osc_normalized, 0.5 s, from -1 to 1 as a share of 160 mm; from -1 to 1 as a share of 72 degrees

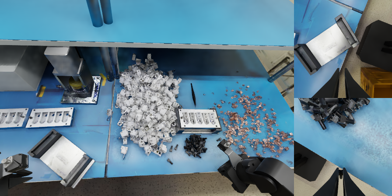R 434 -381 24, 11 16 -98, 50 -86 -9, 7. L 452 205 133, 11 -32 -94, -94 -34 0, 9. Camera 432 -68 553, 50 -10 -86, -7 -99 8

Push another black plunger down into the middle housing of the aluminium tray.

[0.132, 0.006, 0.105, -0.001, -0.100, -0.140, 0.97, 0.000, 0.000, 0.000, 0.000, 0.000, 0.000, 0.82]
